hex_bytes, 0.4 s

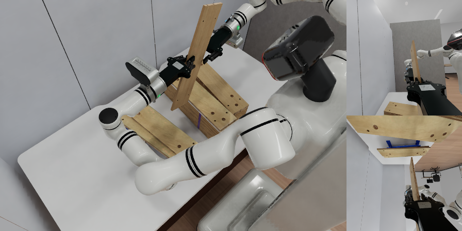R 94 649 688, -67 18 -72, 73 0 -68, 35. L 52 609 638, 69 -4 73, 73 0 -69, 8. Camera 1032, 0 82 57, 100 0 0

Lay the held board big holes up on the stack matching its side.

7FF80B8027F47F7806FFF7EE7F180080B7EE7FDFFF
